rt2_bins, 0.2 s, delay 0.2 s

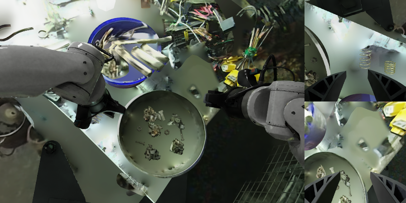R 381 -219 143, 34 29 -90, 8 -96 -27, 45. L 338 70 76, 5 -13 -99, 25 96 -12, 44. Camera 104 6 852, 34 -8 -94, 11 -99 13

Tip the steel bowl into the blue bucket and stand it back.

0 116 126 119 138 138 127 131 127 122 128 113 131 130 131
